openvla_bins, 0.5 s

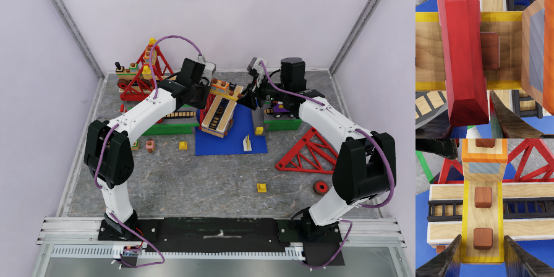R 117 -146 807, -84 -18 52, 44 -79 44, 31. L -17 -139 873, 35 -19 92, 89 37 -27, 15. Camera 850, -3 -49 -87

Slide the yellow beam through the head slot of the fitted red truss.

128 129 128 128 128 128 51 128 128 128 128 128 128 79
